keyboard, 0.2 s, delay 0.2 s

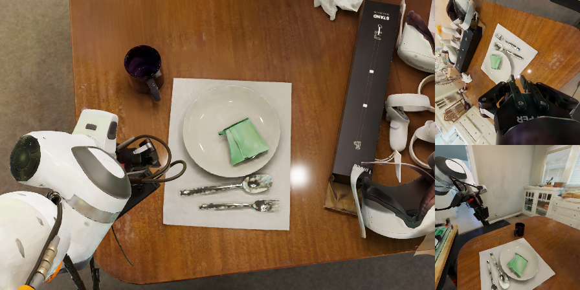R -134 1186 343, 44 87 22, -76 49 -43, 22. Camera 1390, 0 95 31, 100 0 0

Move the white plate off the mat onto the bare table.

> d22 f40 w8 i3 q4 l5
